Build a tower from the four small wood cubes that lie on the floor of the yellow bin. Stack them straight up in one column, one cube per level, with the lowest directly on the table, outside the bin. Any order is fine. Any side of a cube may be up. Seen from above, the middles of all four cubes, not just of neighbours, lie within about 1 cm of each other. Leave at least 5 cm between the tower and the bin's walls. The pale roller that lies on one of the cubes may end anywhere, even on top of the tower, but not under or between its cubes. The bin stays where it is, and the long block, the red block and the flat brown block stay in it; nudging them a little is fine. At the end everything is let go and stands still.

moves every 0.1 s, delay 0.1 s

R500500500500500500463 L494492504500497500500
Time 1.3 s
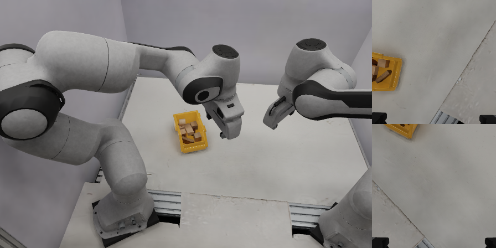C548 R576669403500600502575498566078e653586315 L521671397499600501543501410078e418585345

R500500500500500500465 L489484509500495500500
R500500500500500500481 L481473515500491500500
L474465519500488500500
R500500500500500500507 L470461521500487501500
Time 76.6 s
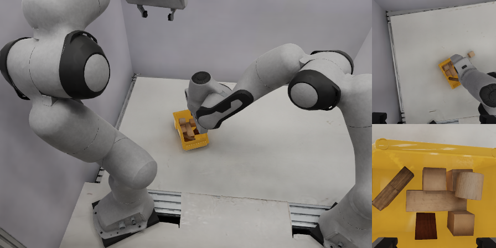C548 R506730457495599516470483594065e585615390 L473611465500600500597500474078e433579354

R495512507
R495511506
R495511506
R494508505
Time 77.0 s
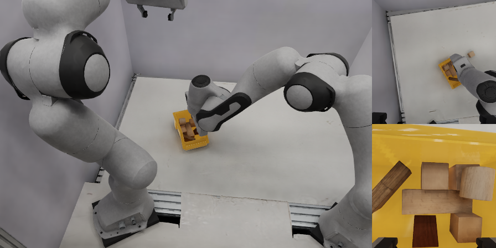C548 R506735458496599516470483594065e584618391 L473611465500600500597500474078e433579354

R494508505
R495507505
R495505505
R495503505
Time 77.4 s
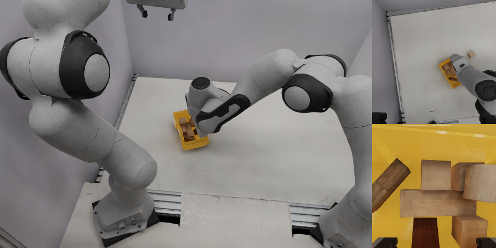C548 R506737458496599516470483594065e583619392 L473611465500600500597500474078e433579354

R495501505
R495500505
R495500505
R496501504
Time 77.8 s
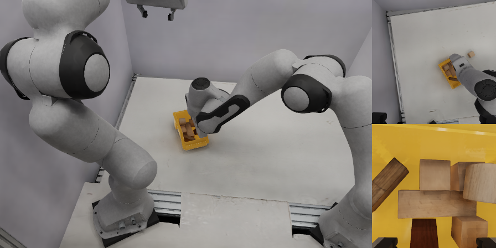C548 R506738459495599517471483594065e583620392 L473611465500600500597500474078e433579354

R497503502
R499505501
R500506500
R500506500
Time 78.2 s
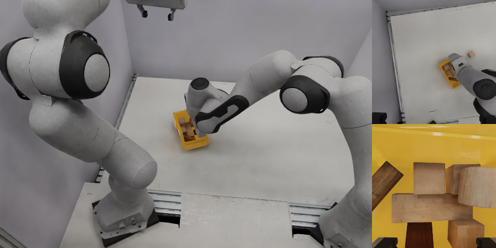C548 R505739459495598517472482594065e582621392 L473611465500600500597500474078e433579354

R500504500
R500502500
hold
hold
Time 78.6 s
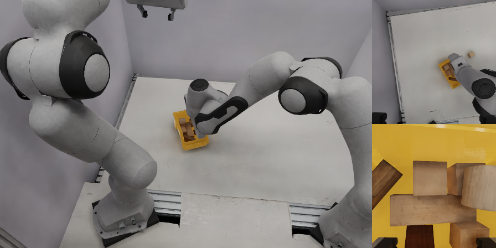C548 R505740459495598517472483594066e582622393 L473611465500600500597500474078e433579354

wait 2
R501501500499499501500
R501502500
R501503500
R501505500
R500506500
R500506501
R500506501
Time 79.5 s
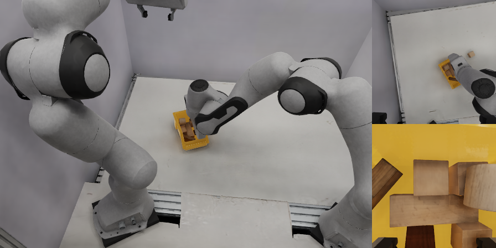C548 R505741459496599516472483594066e581623393 L473611465500600500597500474078e433579354

R500506501
R500506501
R501505501
R502505500
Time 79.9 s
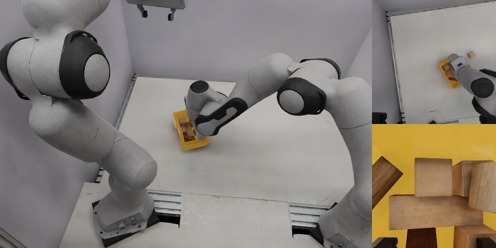C548 R505742459495599516472483594066e581623393 L473611465500600500597500474078e433579354

R502505500
R503505499
R503505499
R503505499
R503505499
R503505499
R503505499
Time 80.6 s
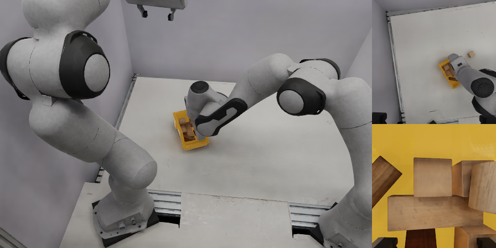C548 R505742459495598517472483594066e581624393 L473611465500600500597500474078e433579354

R503505499
R500500500500500500500
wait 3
R500500500500500500495
R500500500500500500495
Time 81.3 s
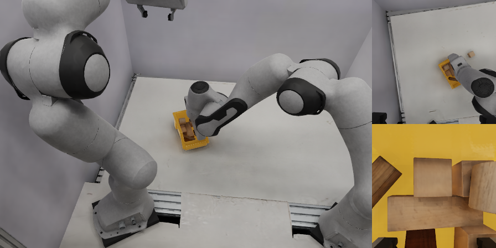C548 R505743459494598517472482594065e581624393 L473611465500600500597500474078e433579354

R500499500500500500495
R501500498499500499494
R501500498499500500495
R501499498499500500495
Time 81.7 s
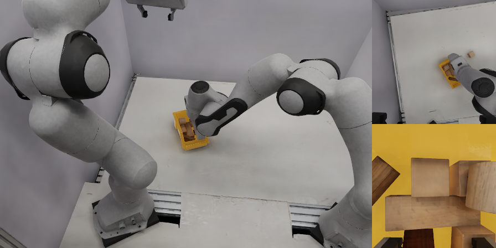C548 R504742460494598517472481594045e581624393 L473611465500600500597500474078e433579354

R501500497499500499494
R501500497499500499494
R501499497499500499494
R502501496499500499496
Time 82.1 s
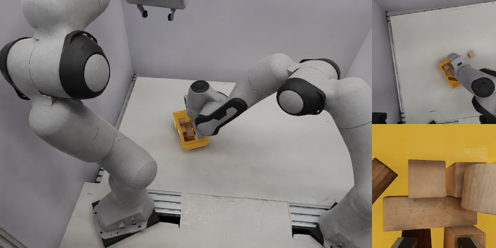C548 R504742460494598518472481594040e581624393 L473611465500600500597500474078e433579354

R502500497499500499494
R502500497499500499494
R503501496499500499506
R502500497
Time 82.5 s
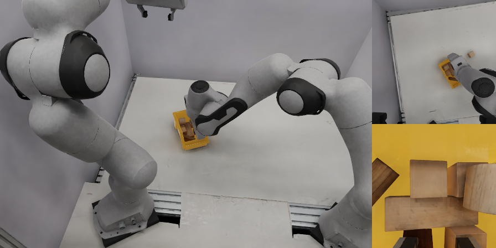C548 R504742460494598518472481594031e581623393 L473611465500600500597500474078e433579354

R502500497
R502500497
R502500497
R502500497
R503493497
R503485497
R503482497
R504480497
R501481500
R499483502
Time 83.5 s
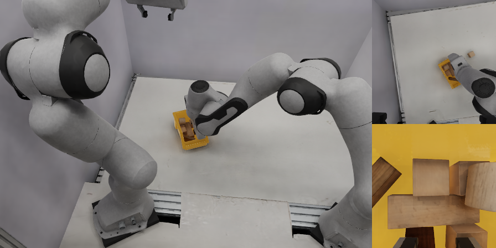C548 R505741460495598517472482594031e581623393 L473611465500600500597500474078e433579354

R497486504
R495488506
R495488507
R494488507
